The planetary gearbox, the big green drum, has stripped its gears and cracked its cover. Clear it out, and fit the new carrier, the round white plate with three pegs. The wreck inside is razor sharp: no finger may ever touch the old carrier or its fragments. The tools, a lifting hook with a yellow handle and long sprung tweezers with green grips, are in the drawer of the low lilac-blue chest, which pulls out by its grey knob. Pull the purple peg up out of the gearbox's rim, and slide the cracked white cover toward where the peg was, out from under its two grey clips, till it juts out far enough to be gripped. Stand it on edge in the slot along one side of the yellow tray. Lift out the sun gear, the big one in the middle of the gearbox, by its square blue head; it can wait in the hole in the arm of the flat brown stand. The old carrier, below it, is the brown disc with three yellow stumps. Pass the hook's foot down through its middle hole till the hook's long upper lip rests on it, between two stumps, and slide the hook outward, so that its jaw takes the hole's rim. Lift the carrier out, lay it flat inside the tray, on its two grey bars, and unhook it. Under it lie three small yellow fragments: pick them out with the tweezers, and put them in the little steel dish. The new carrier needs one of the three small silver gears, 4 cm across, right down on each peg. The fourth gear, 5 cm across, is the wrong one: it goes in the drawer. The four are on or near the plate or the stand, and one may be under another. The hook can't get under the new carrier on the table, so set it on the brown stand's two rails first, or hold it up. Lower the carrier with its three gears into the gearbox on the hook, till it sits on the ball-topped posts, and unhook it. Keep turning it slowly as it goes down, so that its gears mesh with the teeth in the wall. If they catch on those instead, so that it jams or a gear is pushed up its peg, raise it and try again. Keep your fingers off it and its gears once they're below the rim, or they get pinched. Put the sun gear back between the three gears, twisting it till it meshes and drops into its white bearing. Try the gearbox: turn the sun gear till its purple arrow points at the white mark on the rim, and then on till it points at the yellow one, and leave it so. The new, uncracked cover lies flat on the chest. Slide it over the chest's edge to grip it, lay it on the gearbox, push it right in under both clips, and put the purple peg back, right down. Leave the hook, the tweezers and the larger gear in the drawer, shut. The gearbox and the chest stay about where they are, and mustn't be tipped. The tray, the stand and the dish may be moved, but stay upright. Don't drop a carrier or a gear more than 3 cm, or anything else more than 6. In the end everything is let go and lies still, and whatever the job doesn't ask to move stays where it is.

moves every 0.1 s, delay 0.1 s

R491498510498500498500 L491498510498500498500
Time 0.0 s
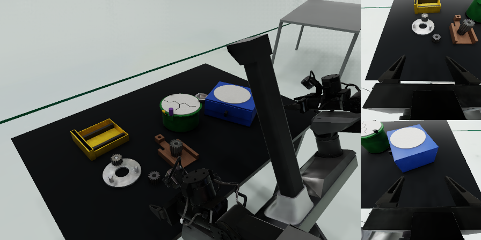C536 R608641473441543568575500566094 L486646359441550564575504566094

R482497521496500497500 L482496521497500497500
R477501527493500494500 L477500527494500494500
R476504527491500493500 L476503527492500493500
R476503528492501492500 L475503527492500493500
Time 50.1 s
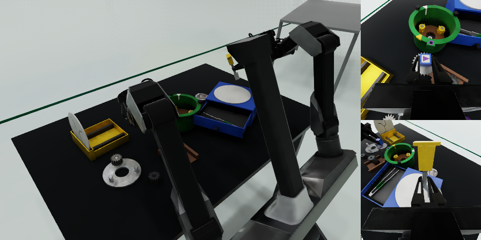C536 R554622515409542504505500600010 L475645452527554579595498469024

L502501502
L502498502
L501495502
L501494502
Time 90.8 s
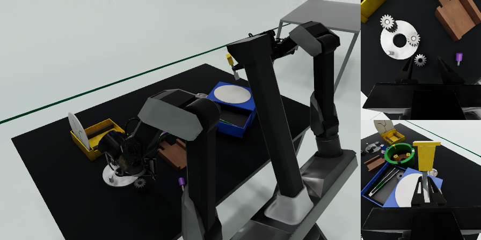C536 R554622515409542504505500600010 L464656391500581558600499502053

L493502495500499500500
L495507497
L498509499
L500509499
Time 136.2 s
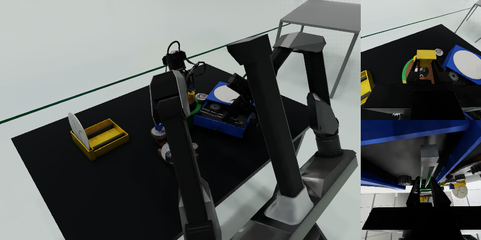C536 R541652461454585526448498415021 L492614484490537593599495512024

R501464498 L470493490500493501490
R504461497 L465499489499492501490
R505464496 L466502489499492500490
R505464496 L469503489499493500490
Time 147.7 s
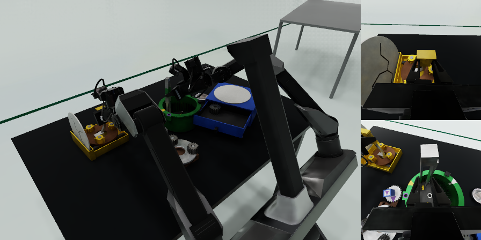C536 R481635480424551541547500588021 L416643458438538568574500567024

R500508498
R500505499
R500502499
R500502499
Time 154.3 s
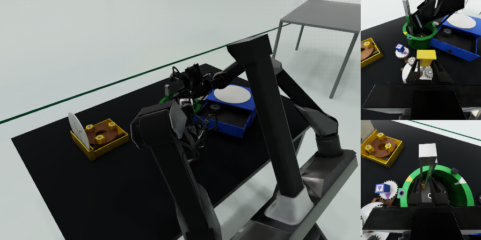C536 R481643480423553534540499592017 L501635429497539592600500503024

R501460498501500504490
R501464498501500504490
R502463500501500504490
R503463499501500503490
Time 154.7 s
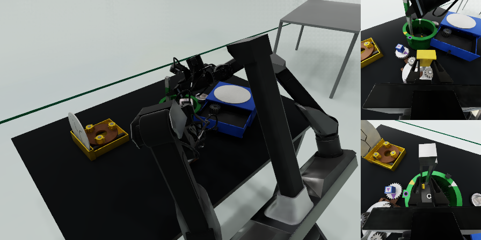C536 R482631480421551535539498592017 L501635429497539592600500503024

R503456498501500504490
R502466499500500504490
R504469501501501504490
R506469502
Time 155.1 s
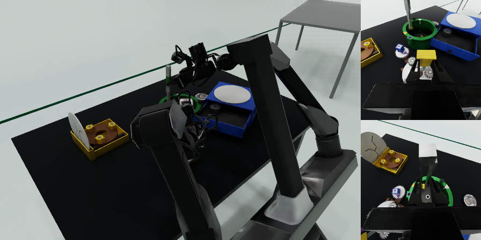C536 R483620480420547536540498592017 L501635429497539592600500503024

R512474512502501502490
R518482525503502502490
R523494533503503500490 L499504499
R523499532503503500490 L497508499
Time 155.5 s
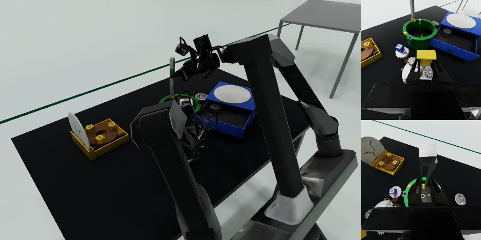C536 R488615487420547539541495591017 L500635429497538593600500503024

R523500532504504500490 L497511499
R517498521502503500490 L498509499499500499490
R516500521502502500490 L499508500
R518505524503502500490 L499507500
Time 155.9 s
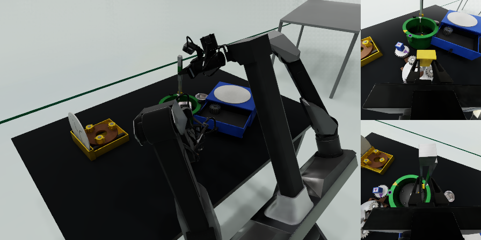C536 R495616496422546542543491590017 L500638429498538593600500503024

R523509531503504499490 L500508500
R515504520 L500507499
R515503520503502500490 L500507500
R517506524504502500490 L500507500
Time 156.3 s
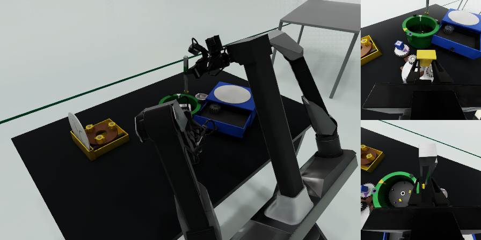C536 R501620506424546546546487588017 L499640429498538593600500503024

R522511530503503499490 L501508500
R515506520 L501507500
R515507519503502499490 L498505500
R516510522503502499490 L496502500
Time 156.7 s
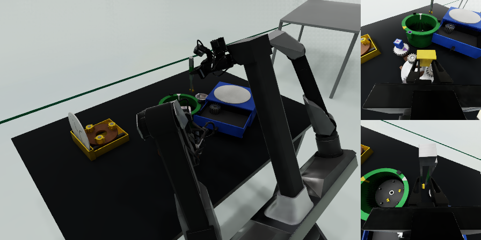C536 R507625515426546550548483586017 L499642429498538592600499502024

R520515527503503499490 L494501499
R514510518502502500490 L495501499
R512510513502502499490 L494500500
R509510512502501500490 L494500500
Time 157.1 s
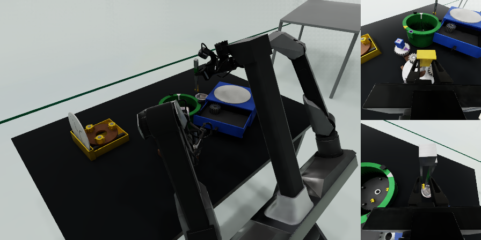C536 R513631523429546553550479584017 L498642429498538592600499502024

R510510513502502500490 L494500499
R508510510 L495501499
R503510504502500499490 L495501500
R500511501503500498490 L495500500
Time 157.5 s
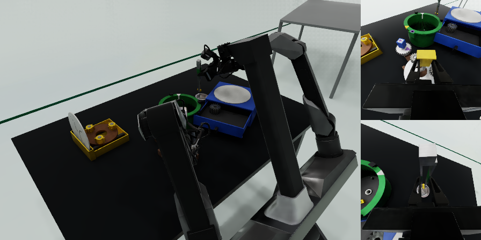C536 R516633528430544556551477583017 L496642428498538592600499502024

R499511498 L496500500
R499510498501501499490 L496500500
R498509498502500499490 L496500500
R498509497 L496500500
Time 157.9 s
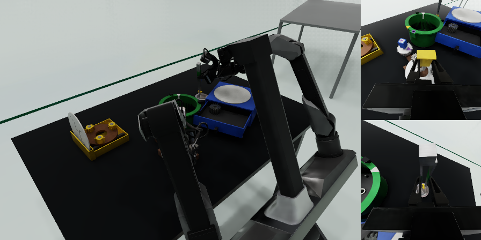C536 R517637528431544557551473582017 L495642428498538592600499502024

R498508497501500499490 L497500500
R498504498 L498501500
R498502498
R499500498
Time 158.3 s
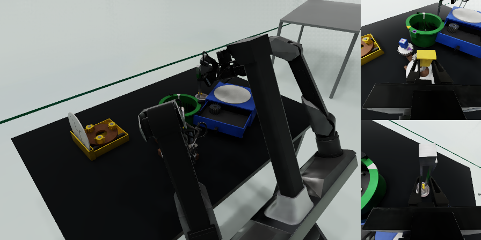C536 R517639528432545558550472582017 L494642428498538592600499502024

R499500498
R498499499
R498499499
hold
hold
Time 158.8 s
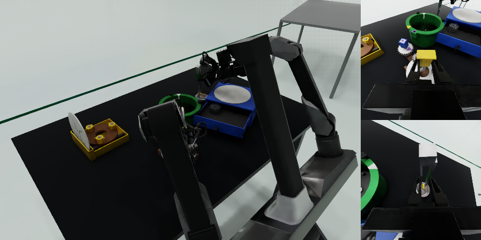C536 R516639527432544558550472582017 L494642428498538592600499502024

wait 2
R500505499
R500509499499500501490
R500510499
R500509500
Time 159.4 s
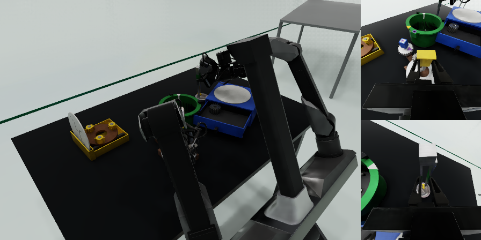C536 R516641527431544558551472581017 L494642428498538592600499502024

R500508501
R500506501
R501507501
R501507501
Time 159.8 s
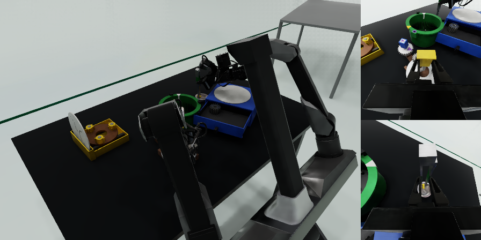C536 R516643527431544558550472582017 L494642428498538592600499502024

R501507501
R501505501
R501502501
hold
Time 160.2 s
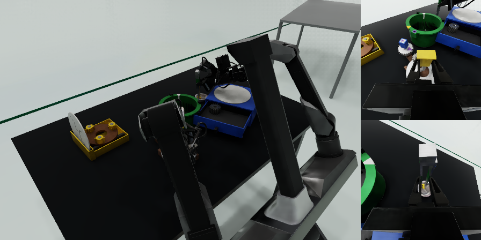C536 R516645527431544558550472582017 L494642428498538592600499502024

hold
hold
hold
R500500501499501500514
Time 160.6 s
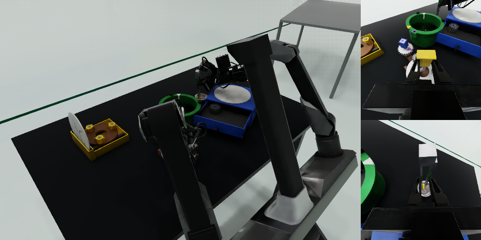C536 R516645527431544558551472582017 L494642428498538592600499502024

hold
R501501500500500500496
R501501500500500500490
R500501500500500500495
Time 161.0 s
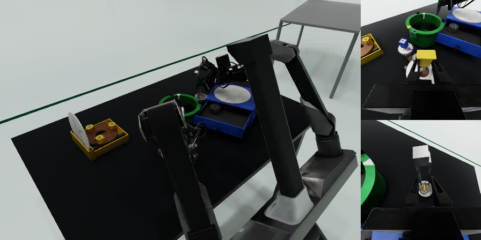C536 R516645527431544558551473582021 L494642428498538592600499502024

hold
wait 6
R500493498
R499486496
R501478500496500501500
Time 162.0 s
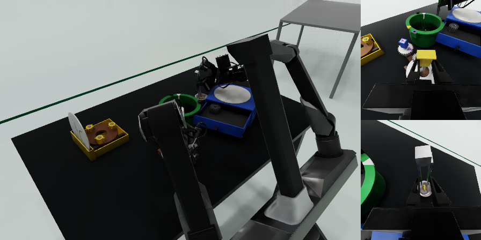C536 R516645527431545558551473582021 L494642428498538592600499502024

R503469505494500505500
R503462508494501507500
R504463508494501506500
R494463492496501505500
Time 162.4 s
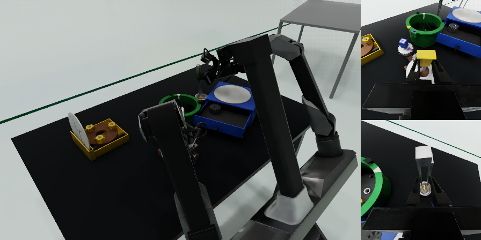C536 R517636528430548552552485584021 L494642428498538592600499502024

R487464479498503504500
R481469467497502503500
R483475468497502503500
R483477469497501503500
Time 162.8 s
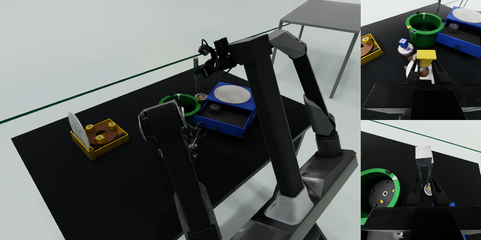C536 R511626518431548554556489582021 L494642428498538592600499502024

R488483479
R487485478498501502500
R486487474497503501500
R481485466496501502500
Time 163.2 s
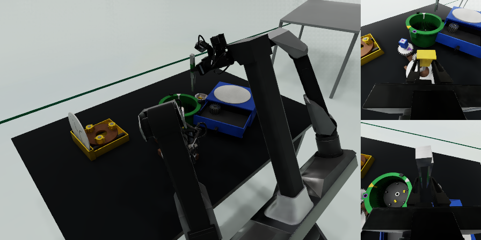C536 R506619509431548554559493581021 L494642428498538592600499502024

R487491477
R487493476498500501500
R485493472497502501500
R480492464496501501500
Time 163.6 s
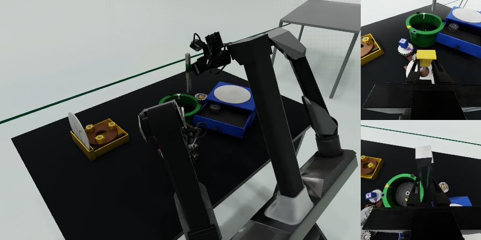C536 R501615499432549554561497579021 L494642428498538592600499502024

R487496476
R488502480498501500500
R489506480497503500500
R490516484
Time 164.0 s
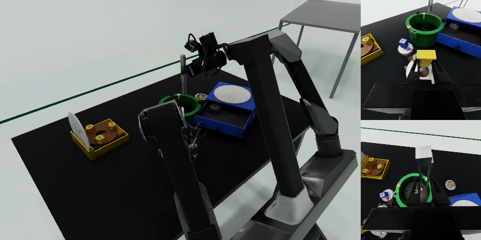C536 R496615490433550555564501577021 L494642428498538592600499502024

R496527495
R501532505
R502530507
R503526506
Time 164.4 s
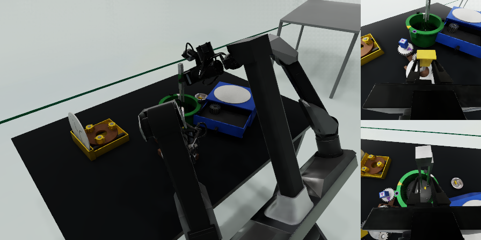C536 R495625490433551554563501577021 L494642428498538592600499502024

R502521504
R501515503
R501511502
R501509501
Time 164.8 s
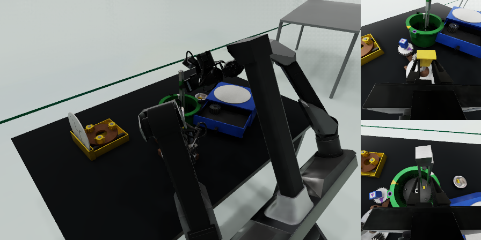C536 R496632492433551554564501577021 L494642428498538592600499502024

R500509501
R500508501
R500508501
R500508501
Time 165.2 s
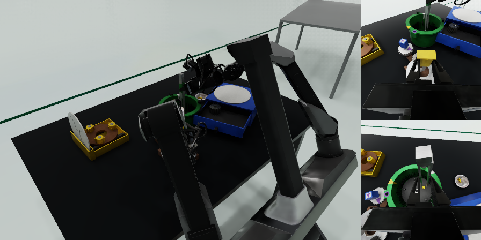C536 R496635492433551554564501577021 L494642428498538592600499502024

R500507501
R500504500
hold
hold
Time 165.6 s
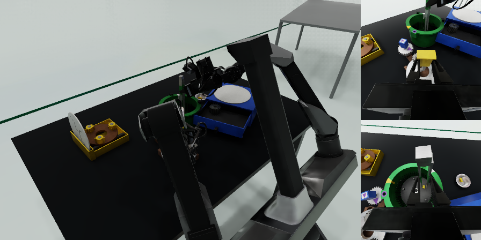C536 R496637492434552554564501577021 L494642428498538592600499502024

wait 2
R500503501499499502500
R500506501498498504500
R501508502498499504500
R501505502
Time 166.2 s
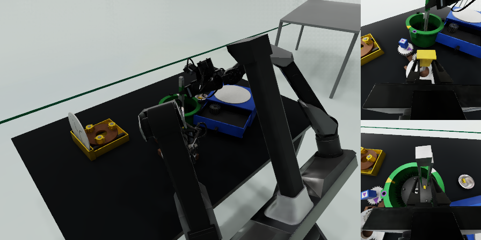C536 R496640492430550552561504579021 L494642428498538592600499502024

R501504501
R500505500
R500507500
R500506500500500500490
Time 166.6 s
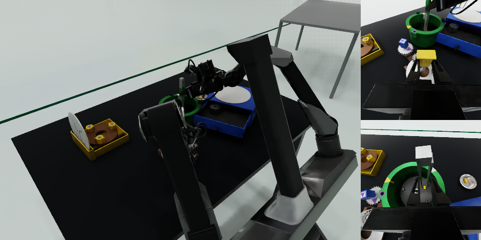C536 R496641493430549552561505579021 L494642428498538592600499502024

R500503500500500500490
R500500500499500500493
R500500500499500500493
R500501500500500500493
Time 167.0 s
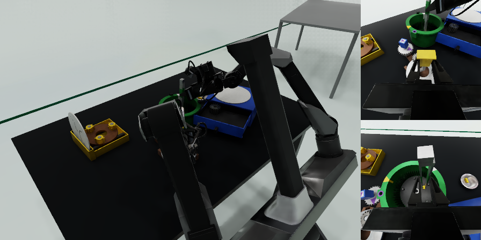C536 R496642493430549552561505579018 L494642428498538592600499502024

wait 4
R500493500
R500486500
R500472500
R500459500
R499442502
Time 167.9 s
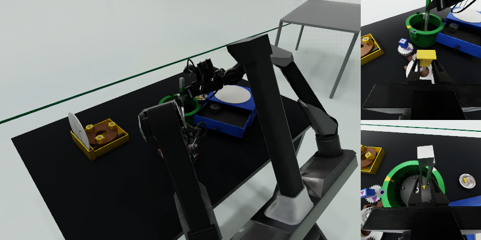C536 R496636492431551551561504579018 L494642428498538592600499502024

R500434502
R500439503500500503490
R501448503500500503490
R508469511502500502490
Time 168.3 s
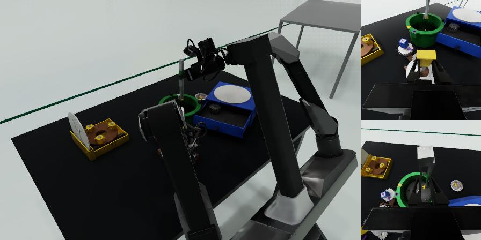C536 R496616493430551551561504579017 L494642428498538592600499502024

R513484516503498501490
R520498525505498499490
R523503529505498499490
R524506529505499499490
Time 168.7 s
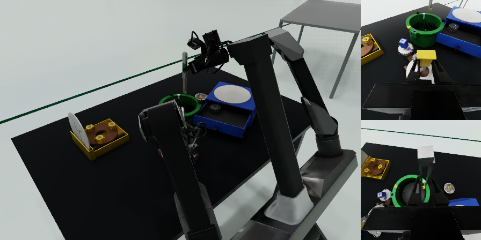C536 R501616501429549550557500582017 L494642428498538592600499502024

R524507528505499500490
R524509527505498500490
R524512527505499499490
R516505518504500499490
